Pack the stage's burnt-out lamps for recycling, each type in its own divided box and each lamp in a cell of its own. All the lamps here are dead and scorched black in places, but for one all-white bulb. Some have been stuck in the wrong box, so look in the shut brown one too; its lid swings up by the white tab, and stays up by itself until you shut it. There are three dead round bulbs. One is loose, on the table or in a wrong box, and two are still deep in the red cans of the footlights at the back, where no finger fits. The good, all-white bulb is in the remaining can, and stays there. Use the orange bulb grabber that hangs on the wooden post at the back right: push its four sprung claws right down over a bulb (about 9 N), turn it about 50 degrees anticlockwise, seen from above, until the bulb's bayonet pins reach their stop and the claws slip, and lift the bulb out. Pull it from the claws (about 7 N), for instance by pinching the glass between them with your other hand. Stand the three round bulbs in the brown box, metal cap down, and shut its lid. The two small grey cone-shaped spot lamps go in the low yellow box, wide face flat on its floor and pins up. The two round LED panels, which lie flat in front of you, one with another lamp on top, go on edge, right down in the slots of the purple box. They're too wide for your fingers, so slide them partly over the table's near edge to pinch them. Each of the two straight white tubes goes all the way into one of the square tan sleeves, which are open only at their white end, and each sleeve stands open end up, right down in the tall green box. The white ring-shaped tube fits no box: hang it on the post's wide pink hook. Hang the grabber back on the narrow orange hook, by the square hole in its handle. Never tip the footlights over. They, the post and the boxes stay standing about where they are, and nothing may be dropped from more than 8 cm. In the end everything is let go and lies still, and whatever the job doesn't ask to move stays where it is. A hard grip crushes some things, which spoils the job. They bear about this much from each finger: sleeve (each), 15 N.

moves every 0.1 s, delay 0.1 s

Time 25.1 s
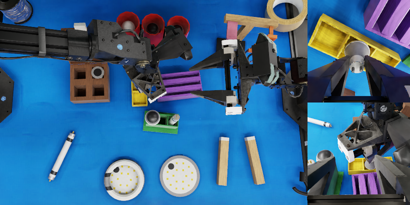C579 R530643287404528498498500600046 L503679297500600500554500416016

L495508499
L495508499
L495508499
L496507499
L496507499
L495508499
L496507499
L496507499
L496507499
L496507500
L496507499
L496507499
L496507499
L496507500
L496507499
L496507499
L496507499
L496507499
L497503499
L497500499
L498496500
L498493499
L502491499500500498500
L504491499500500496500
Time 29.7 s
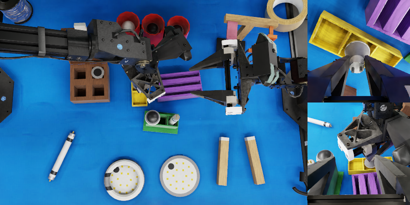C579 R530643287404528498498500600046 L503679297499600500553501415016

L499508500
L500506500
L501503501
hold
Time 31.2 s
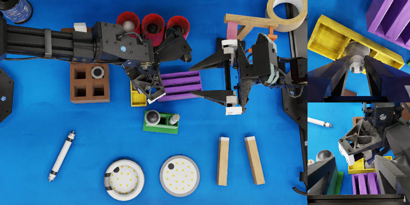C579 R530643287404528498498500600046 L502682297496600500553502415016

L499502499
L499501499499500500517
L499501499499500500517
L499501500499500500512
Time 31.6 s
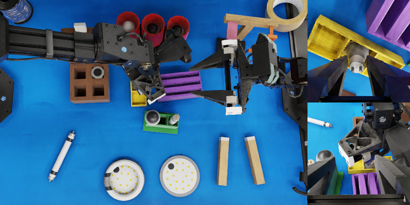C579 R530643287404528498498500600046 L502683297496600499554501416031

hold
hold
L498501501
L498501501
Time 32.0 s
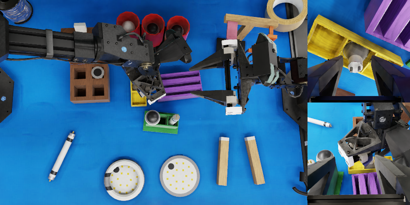C579 R530643287404528498498500600046 L503683297496600499553501415031

L498501501
L498501501
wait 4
R499485499500500505500 L503489500501500499500
R498471498500500509500 L506478501501500497500
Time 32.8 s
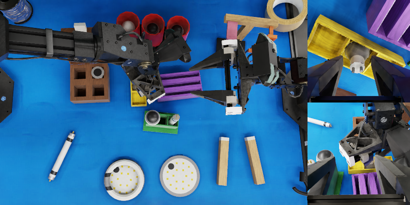C579 R530641288404526499499500600046 L502683297495600499553502415031

R498449497500500517494 L500462501500508498500
R498435496501499521494 L494448502500517498500
R499439495501499520494 L488457503500529498500
R501452496501500516500 L485474505499537497500
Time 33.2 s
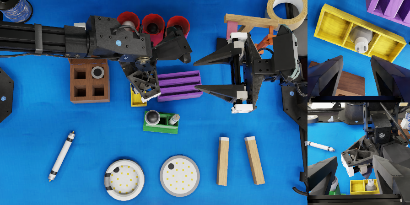C579 R530625287400508499499500600041 L499672297495600499535501406031

R500472497500500509500 L481488506499541497506
R499484498500500505500 L479493505500542497506
R498491499 L478495505500541497505
R498493498 L478495504500542497500
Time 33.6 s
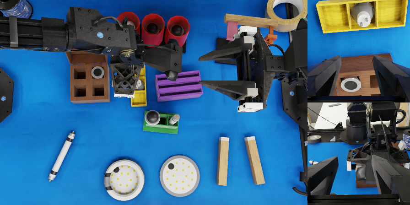C579 R530619287400502499499501600040 L491671299496600499475498403037

R498493498 L478496504500542498500
R498493498 L477497504500541498500
R498495499 L477499504500541498505
R499496499 L477500504500541498505
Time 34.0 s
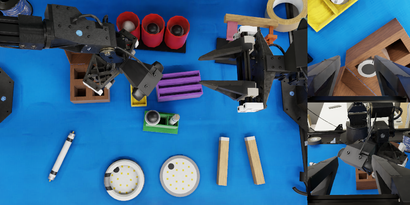C579 R530618286400501499499500600040 L484671300498600500433498426040

R499498500 L478500502500539498500
L479500501500535498500
L483501501500528499500
L487501500500522499500
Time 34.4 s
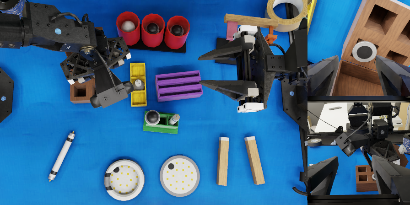C579 R530618286400500499499500600040 L477671301499600500407500464042

L493500500500512499500
L496499500500504500500
hold
hold
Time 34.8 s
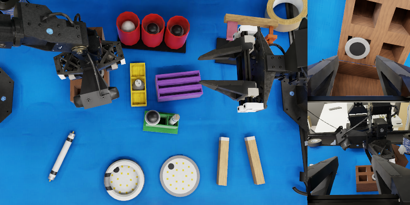C579 R530618286400500499499500600040 L475671301500600501404500474042

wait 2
L497506499500500501500
L496512499500500502500
L496514499500500503500
L498515499
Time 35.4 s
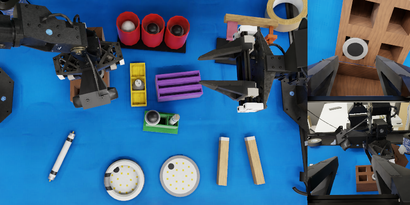C579 R530618286400500499499500600040 L474673301499600501404499474042

L498515499
L500514499
L500514499
L499512498
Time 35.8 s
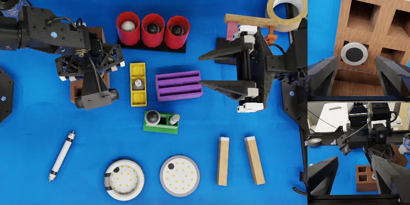C579 R530618286400500499499500600040 L474676301498600501403499474042

L501509499500500499500
L504506499
L504505499
L502504499
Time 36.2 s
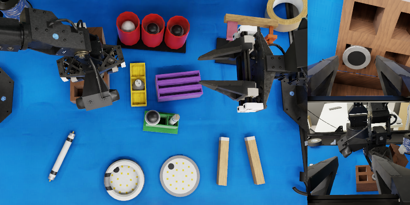C579 R530618286400500499499500600040 L475678301500600501403500474042

L501504498
L502503499
L502503499
L501502499
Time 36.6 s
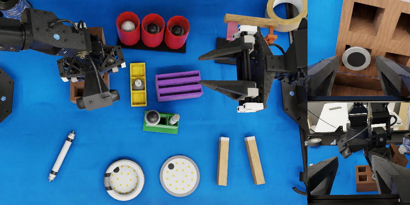C579 R530618286400500499499500600040 L474678301499600501403499474042

hold
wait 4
L501501500500500499494
L501501500500500499494
L500501499500500499489
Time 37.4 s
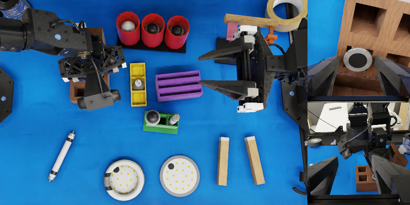C579 R530618286400500499499500600040 L475678301500600501404500474038

L498501499500500500489
L498501499500500500489
L498501499500500500489
L498501499500500500494
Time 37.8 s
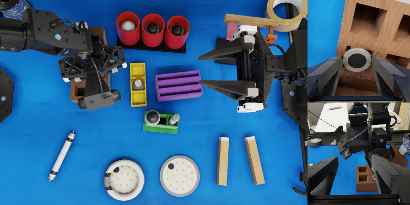C579 R530618286400500499499500600040 L475678301500600501404500474033

L498501499500500500494
L499500499500500500494
L499500499500500500504
L498501499
hold
R492499502 L498496499500500499500
R484498503 L499491499500500497500
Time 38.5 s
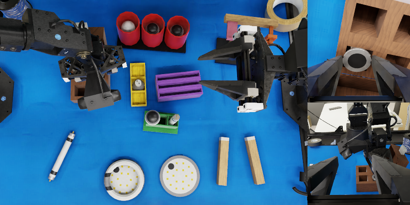C579 R529617286400500499499500600040 L475678301500600501404501474033

R480498504 L502483500501500496500
R480497505 L504476501501500495500
R488497504 L502458501500500498500
R494497502 L502443500500500501500
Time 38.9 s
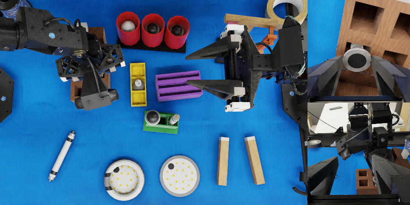C579 R523617286400500498498500600040 L475671301502600501404502473033

R499498502 L526450497502502484500
R500499502 L551465495505504465500
L564470491506506453500
L562469487506506451500
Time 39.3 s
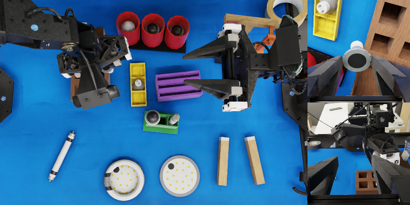C579 R523617286400500498498500600040 L488661299532595504408532477033

L553459486506506452500
L546452484505506453500
L535441482504506453500
L526436481503505452500
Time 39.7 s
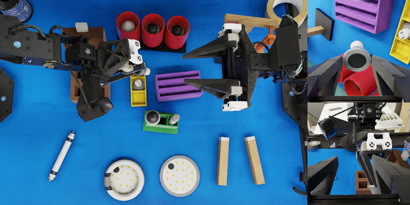C579 R523617287400500498498500600040 L507645293582557506444582488033

L513429481502504452500
L504425480501505453500
L495435484500504461500
L491448488499503470500
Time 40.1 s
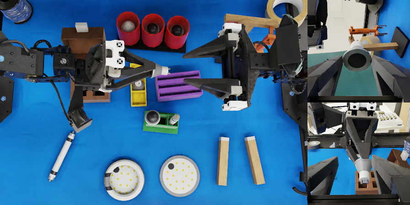C579 R523617287400500499499500600040 L509625287599515502486599492033

L493470494499502483500
L496484497499501492500
L498492499499500497500
L498493500
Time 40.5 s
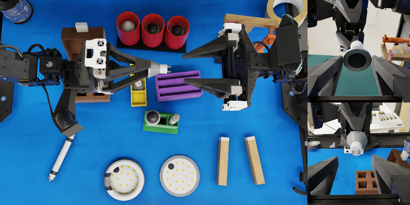C579 R523617287400500499499500600040 L508619286600501501499600491033

L498494499
L498494500
L499495499
L499497500
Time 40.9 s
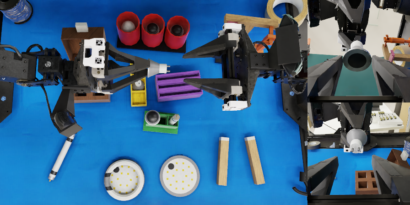C579 R523617287400500499499500600040 L507618286600500501500600491033

hold
hold
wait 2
R493500500
R486500500500501499500
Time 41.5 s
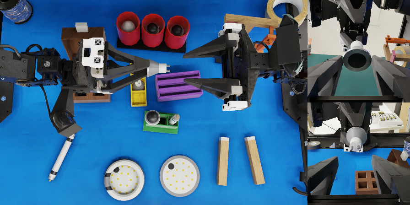C579 R522617287400500499499500600040 L507617286600500501500600491033

R482500500
R482501499500501499500
R485501499
R488501498500501499500
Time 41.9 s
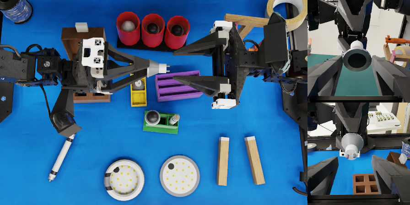C579 R517617288400501501501500600040 L507617286600500501500600491033

R492500496
R492500495
R491501496
R490501497
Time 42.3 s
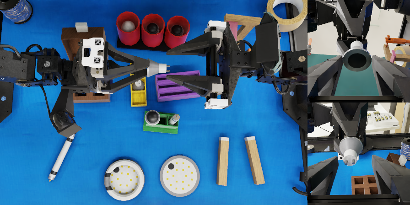C579 R514616288400501502502501600040 L507617286600500501500600491033

R491500497
R494500497
R497501497
R498501497
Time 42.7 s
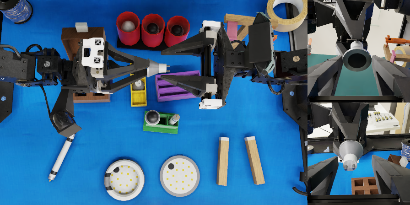C579 R512616288400501502502501600040 L507617286600500501500600491033

R499501497
R498500497501500499494
R498500497501500499494
R499501497500500500489
R500501497500499500489
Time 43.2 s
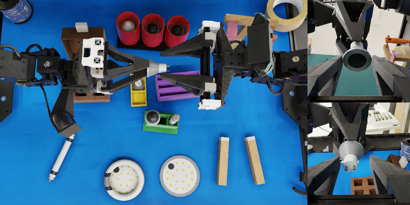C579 R512616288400502502502500600029 L507617286600500501500600491033

R500501499500500500489
R500501499500500500489
R500501500500500500489
R500500501500500500490
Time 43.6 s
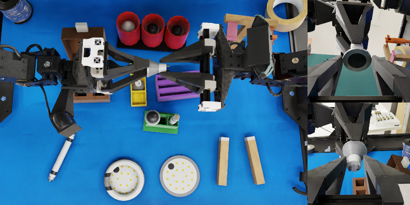C579 R512616287400502502502500600017 L507618286600500501500600491033

R500500501500500500491
R500500501500500500494
R500500501500500500495
R500500501500500500504
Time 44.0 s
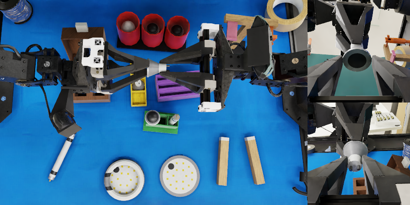C579 R512616287400502502502500600016 L507618286600500501500600491033

hold
hold
hold
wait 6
L500499500500500500516
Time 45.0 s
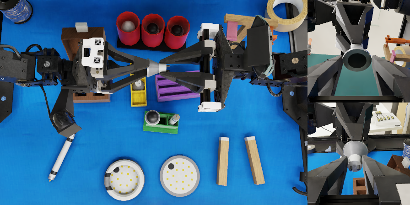C579 R512616287400502501501500600016 L507618286600500501500600491035

L501500500500500500516
L500499500500500500512
hold
hold
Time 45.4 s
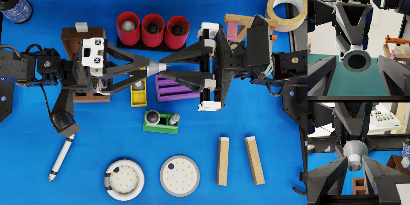C579 R512616287400502502502500600016 L507618286600500501500600491048

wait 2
L489500500
L478500500
L471511484489504508500
L471524468477509517500
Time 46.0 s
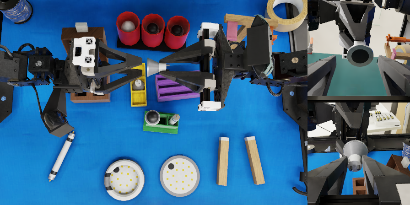C579 R512616287400502502502500600016 L500618283600504498496598482048

R504504498497500497500 L475534454469510524500
R507508497494500494500 L479537452468509528500
R490522496483500483500 L477539455468504532500
R473537493475501474500 L475538460469500534500
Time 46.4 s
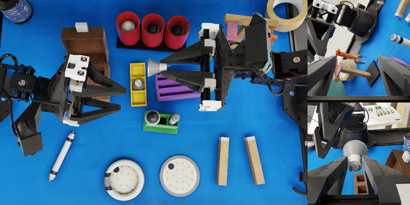C579 R512620287401511502503509600016 L493629269594529484467579449048

R462545492470504468500 L472532467472493533500
R462549493469507466500 L470527474473488533500
R468549494470511465500 L469521485479480530505
R474547496472514465500 L469517492484477527505
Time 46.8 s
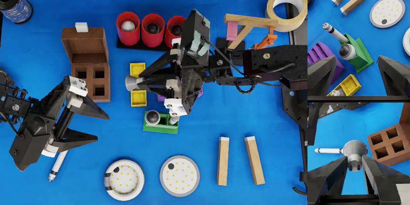C579 R499638284413550496521543588016 L482640259579559480454534418050

R482546502477518464500 L469511502489472522500
R488544503479520463500 L470507509489467520500
R497540506483524464500 L471499515491463514500
R502536508485526465500 L473494519493461510500
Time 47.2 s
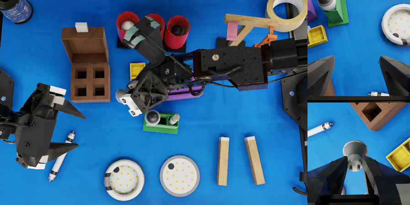C579 R495658283449586496568543560016 L469644262564577501494507400052

R508531508489528465500 L477489521495462504500
R512527509491530465500 L480486522497464500500
R514526510495528469500 L486485520499471497500
R515527509498524474500 L490486517500477496500
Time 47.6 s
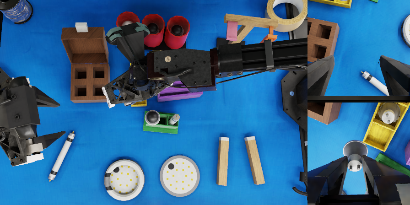C579 R498669285484599498594516530016 L461640268559578521533500406052

R512523507500514483500 L496490510501487497500
R509518505501505491500 L500494504502496499500
R502506503501501499500 L502497501
R497498504 L503498501
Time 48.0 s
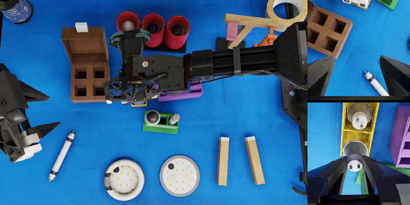C579 R501678286499600499598501518016 L460638271558577526544498410052

R498495503 L503498501
R500495503 L503498500
R499493503 L502499500
R499492503
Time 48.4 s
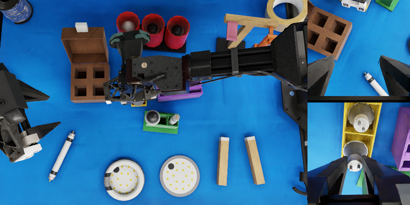C579 R501679286499600499598501518016 L460638271558577527544499410052

R499493503
R499492503
R499493502
R499493502
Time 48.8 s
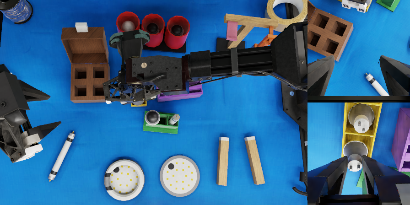C579 R501678286499600500598501518016 L460638271558577528543500410052

R499493502
R499494501
R499495501
R499496499
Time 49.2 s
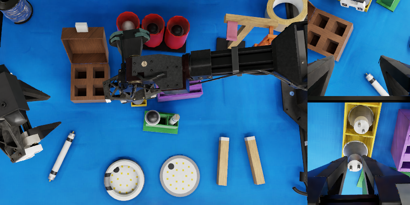C579 R501677287498600500598502518016 L460638271558577528543500410052

hold
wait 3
R501500501
R502500502
R502500502
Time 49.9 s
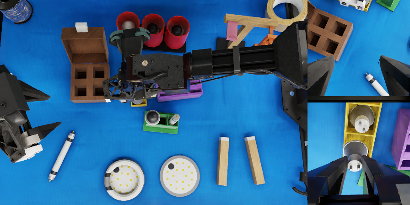C579 R500676287498600500598502518016 L460638271558577528543500410052

R502501502
R503503501
R503503501
R503503500
R503503501
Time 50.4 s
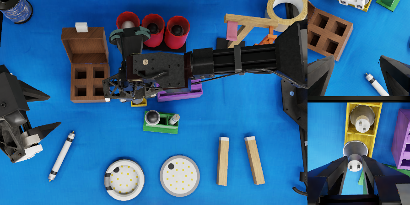C579 R501676287497600500598503518016 L460638271558577528543500410052

R502502500
hold
R501502500
hold
hold
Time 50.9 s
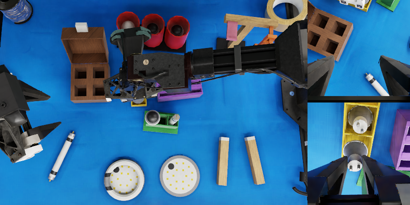C579 R501677287498600500598502518016 L460638271558577528543500410052

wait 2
R500503500
R500505500
R501508500500500499500
R502509500
R503511500499500497500
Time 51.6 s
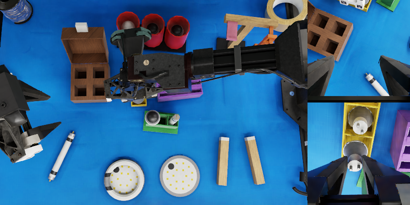C579 R501678287498600500598502518016 L460638271558577528543500410052

R503512500500500497500
R502512500
R501510499
R501510499
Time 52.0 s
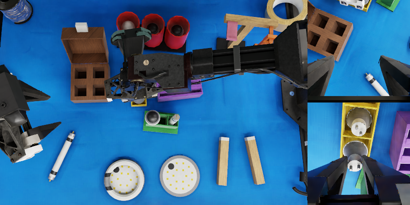C579 R501678287498600500598502518016 L460638271558577528543500410052

R501509499
R501508499
R501508500
R501506500
